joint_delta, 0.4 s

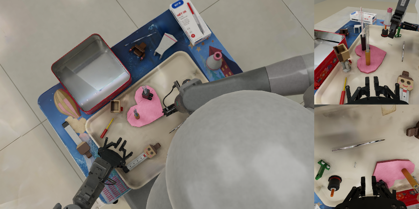R joints 11 33 -68 -103 -79 -17 67, 222 -72 70, 15 9 -98, 10 99 11, 12. L joints -9 45 81 -61 -31 -47 -14, 227 120 67, 38 -86 -35, -91 -41 0, 9. Camera 107 74 1241, 13 -9 -99, -59 -81 0

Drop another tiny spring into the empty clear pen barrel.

R495480528528550523545499 L500500500500500500500499
